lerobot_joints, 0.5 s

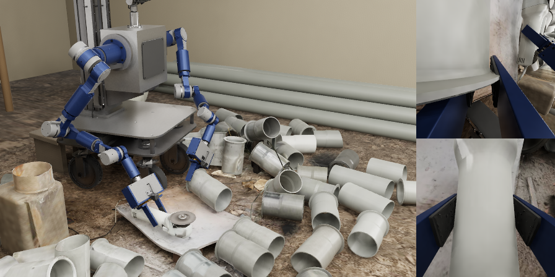R joints -129 81 110 -115 19 42 0, 325 -452 109, 60 -16 -78, -23 -97 2, 59. L joints -107 -116 140 -47 -38 50 -23, 329 -162 151, -12 -71 -70, -17 -68 71, 14. Camera 999 -1733 967, -33 88 -34, 94 35 0
{"right_j1.pos": -129.2, "right_j2.pos": 81.2, "right_j3.pos": 110.1, "right_j4.pos": -115.5, "right_j5.pos": 18.6, "right_j6.pos": 41.9, "right_j7.pos": -0.2, "right_grip.pos": 68, "left_j1.pos": -107.4, "left_j2.pos": -116.0, "left_j3.pos": 140.0, "left_j4.pos": -47.2, "left_j5.pos": -38.3, "left_j6.pos": 50.1, "left_j7.pos": -23.2, "left_grip.pos": 17}

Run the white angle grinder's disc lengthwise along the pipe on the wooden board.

{"right_j1.pos": -129.6, "right_j2.pos": 81.0, "right_j3.pos": 110.3, "right_j4.pos": -115.3, "right_j5.pos": 19.5, "right_j6.pos": 41.0, "right_j7.pos": -0.2, "right_grip.pos": 20, "left_j1.pos": -107.2, "left_j2.pos": -116.1, "left_j3.pos": 140.1, "left_j4.pos": -47.6, "left_j5.pos": -38.0, "left_j6.pos": 49.9, "left_j7.pos": -23.6, "left_grip.pos": 0}
